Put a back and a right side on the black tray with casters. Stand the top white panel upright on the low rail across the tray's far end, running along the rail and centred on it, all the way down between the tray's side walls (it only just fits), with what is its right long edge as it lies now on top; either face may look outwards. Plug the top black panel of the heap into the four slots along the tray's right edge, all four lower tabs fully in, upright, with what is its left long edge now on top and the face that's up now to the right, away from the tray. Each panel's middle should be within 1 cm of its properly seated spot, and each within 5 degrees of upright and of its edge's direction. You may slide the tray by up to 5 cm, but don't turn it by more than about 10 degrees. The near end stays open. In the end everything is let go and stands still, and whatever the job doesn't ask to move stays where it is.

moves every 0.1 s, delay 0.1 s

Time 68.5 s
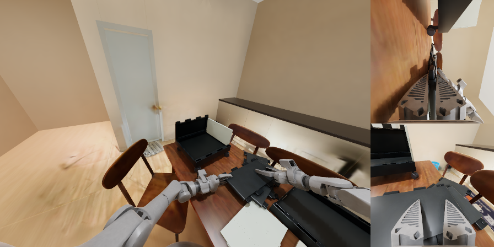C526 R642651382481562576597500524079e630576236 L584657368594511533511401502023e458599288 E500527

R492472490 L501496498
R485474480500498501500 L502493497500501499490
R474481465500495501495e496497464 L502484496501501497490e495503496
R469485456501493502495 L502478495501502496490
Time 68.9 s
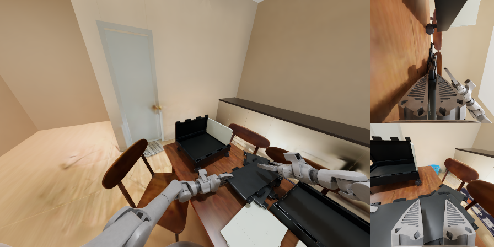C526 R637635377479559578596500527077e631572228 L586653367594509532509400502023e457600286 E500527

R467485453502493502492 L499476496503502498490
R469482454502493502495 L497476496505501499490
R469479455502493501494 L490474501511499502490
R470478456502494501500 L483475504515498506490
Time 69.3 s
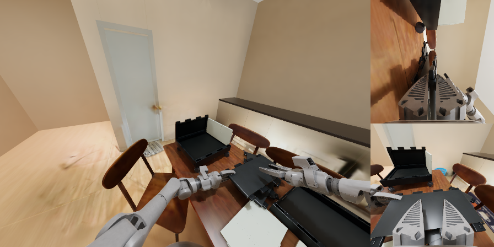C526 R625625360469555577593500537067e627570211 L585643365595506531508401493023e453602282 E500527

R470479458503494501494 L478474509518497508490
R472479461503494501495 L477474510519497508490
R481484471502495501500 L476475511519497509490
R489490481501497500500 L476475510519497509490e484505485
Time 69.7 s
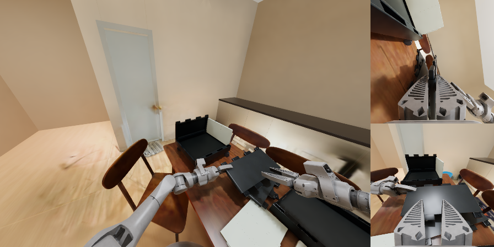C526 R614616345462551577590501544061e622567198 L577632369593509536521408468023e445605275 E500527

R496496491 L477474509519497509490e484503487
R498499497 L479474507518498508490
L478475509519498509490
L477475509519498510490
